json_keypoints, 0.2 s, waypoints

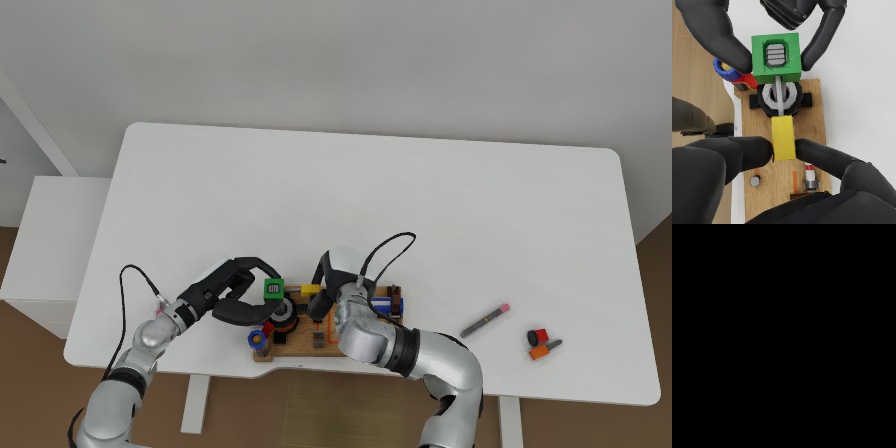R 375 6 190, 3 45 -89, 100 -8 -1, 16, tips -11 97 188, -10 127 191, -17 98 120, -37 101 116, -58 103 121. L 374 81 192, 0 -96 -27, 100 1 -4, 37, tips -6 78 200, -5 130 204, 5 92 124, 26 97 121, 46 101 126. Camera -3 -30 1193, 45 0 -89, 0 -100 0
{"right": {"points": [371.5, -48.7, 296.4, 356.8, 7.3, 189.8, 392.3, 4.4, 189.3], "thumb": [-11.1, 96.8, 187.7], "index": [-10.3, 127.3, 191.0], "middle": [-16.9, 97.9, 120.2], "ring": [-37.5, 100.9, 116.2], "little": [-57.9, 102.8, 120.6]}, "left": {"points": [374.8, 196.5, 223.7, 403.1, 81.1, 190.6, 345.9, 80.6, 193.0], "thumb": [-5.7, 77.7, 199.5], "index": [-4.6, 130.0, 204.1], "middle": [5.2, 91.9, 124.5], "ring": [25.5, 97.3, 121.3], "little": [45.6, 100.6, 125.9]}}

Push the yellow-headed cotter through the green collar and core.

{"right": {"points": [372.5, -45.9, 296.3, 365.5, 9.6, 189.7, 385.5, 7.9, 189.4], "thumb": [-11.0, 96.2, 188.1], "index": [-10.3, 127.4, 191.0]}, "left": {"points": [374.8, 196.3, 223.8, 384.7, 80.8, 191.2, 364.7, 80.6, 192.0], "thumb": [-5.8, 77.0, 199.8], "index": [-4.6, 129.2, 203.8]}}
